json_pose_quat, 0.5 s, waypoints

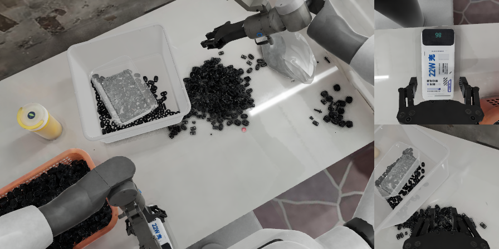R 564 -264 189, 47 55 -69, 54 -80 -26, 28. L 209 117 72, -36 3 -93, 7 100 0, 72. Camera 163 24 1016, 25 -14 -96, -49 -87 0
{"right": {"position": [0.564, -0.264, 0.189], "rotation": [0.226, -0.892, -0.224, -0.322], "gripper": 0.028}, "left": {"position": [0.209, 0.117, 0.072], "rotation": [0.183, -0.034, -0.982, -0.007], "gripper": 0.072}}

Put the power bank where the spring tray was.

{"left": {"position": [0.190, 0.120, 0.026], "rotation": [0.187, -0.032, -0.982, -0.008]}}
